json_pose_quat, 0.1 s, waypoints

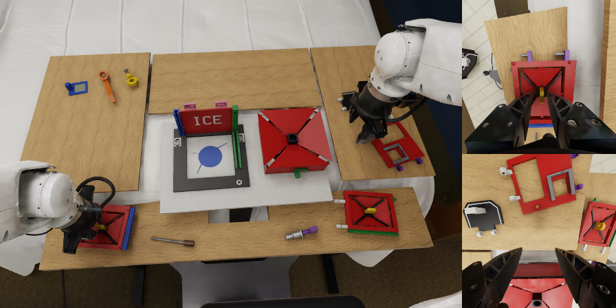R 455 -290 109, 0 -1 -100, -100 -3 0, 58. L 256 350 22, 0 0 -100, 99 -10 0, 25. Camera 89 34 735, 44 -2 -90, -4 -100 0
{"right": {"position": [0.455, -0.290, 0.109], "rotation": [0.002, 0.719, -0.695, 0.003], "gripper": 0.058}, "left": {"position": [0.256, 0.350, 0.022], "rotation": [0.001, 0.743, 0.670, -0.001], "gripper": 0.025}}

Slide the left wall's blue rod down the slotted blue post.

{"right": {"rotation": [0.000, 0.719, -0.695, -0.002]}, "left": {"position": [0.257, 0.350, 0.017], "rotation": [0.001, 0.739, 0.673, 0.000], "gripper": 0.000}}
